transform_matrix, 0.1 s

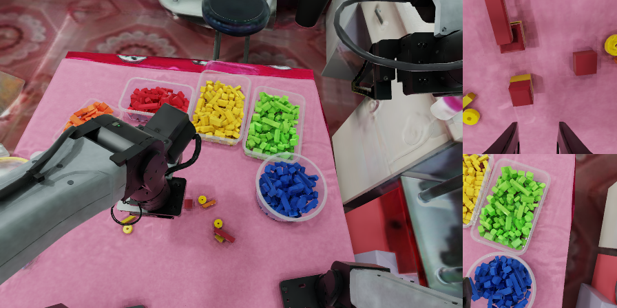R 280 -277 313, 48 -1 -88, -1 -100 0, 98. L 200 88 76, 0 -1 -100, -22 -97 1, 28. Camera 66 12 560, 43 -15 -89, -14 -99 9
right matrix: 0.876 -0.015 0.481 0.280 -0.013 -1.000 -0.007 -0.277 0.482 0.000 -0.876 0.313; gripper: 0.098
left matrix: 0.975 -0.224 0.003 0.200 -0.224 -0.975 -0.007 0.088 0.004 0.006 -1.000 0.076; gripper: 0.028

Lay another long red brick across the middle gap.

right matrix: 0.876 -0.014 0.483 0.280 -0.012 -1.000 -0.008 -0.277 0.483 0.001 -0.876 0.313
left matrix: 0.797 -0.603 0.036 0.189 -0.602 -0.798 -0.033 0.055 0.048 0.004 -0.999 0.098; gripper: 0.026
